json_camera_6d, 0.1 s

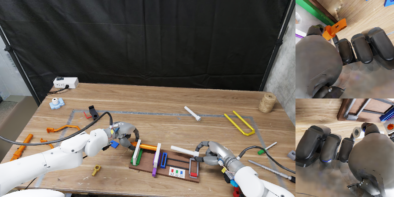R 214 248 883, -50 51 70, -36 61 -71, 21, tips -70 -148 229, -68 -178 230, -31 -138 134, -12 -143 127, 7 -146 125. L -58 214 933, 23 76 61, 17 -65 74, 25, tips -51 154 219, -52 190 220, -18 147 127, 0 152 117, 17 159 112. Camera 836, 1 -75 -66
{"right": {"position": [0.214, 0.248, 0.883], "rotation": [0.784, 0.608, 0.122, -0.361, 0.608, -0.708], "gripper": 0.021, "thumb": [-0.070, -0.148, 0.229], "index": [-0.068, -0.178, 0.230], "middle": [-0.031, -0.138, 0.134], "ring": [-0.012, -0.143, 0.127], "little": [0.007, -0.146, 0.125]}, "left": {"position": [-0.058, 0.214, 0.933], "rotation": [-0.958, 0.067, 0.278, 0.170, -0.652, 0.739], "gripper": 0.025, "thumb": [-0.051, 0.154, 0.219], "index": [-0.052, 0.190, 0.220], "middle": [-0.018, 0.147, 0.127], "ring": [0.000, 0.152, 0.117], "little": [0.017, 0.159, 0.112]}}

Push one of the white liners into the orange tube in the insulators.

{"right": {"position": [0.193, 0.250, 0.891], "rotation": [0.815, 0.545, 0.197, -0.251, 0.639, -0.727], "gripper": 0.000, "thumb": [-0.070, -0.147, 0.229], "index": [-0.068, -0.178, 0.230], "middle": [-0.031, -0.138, 0.134], "ring": [-0.012, -0.143, 0.127], "little": [0.007, -0.146, 0.125]}, "left": {"position": [-0.058, 0.214, 0.933], "rotation": [-0.958, 0.067, 0.278, 0.169, -0.652, 0.739], "gripper": 0.000, "thumb": [-0.051, 0.153, 0.219], "index": [-0.052, 0.190, 0.220], "middle": [-0.018, 0.147, 0.127], "ring": [0.000, 0.153, 0.117], "little": [0.017, 0.159, 0.112]}}
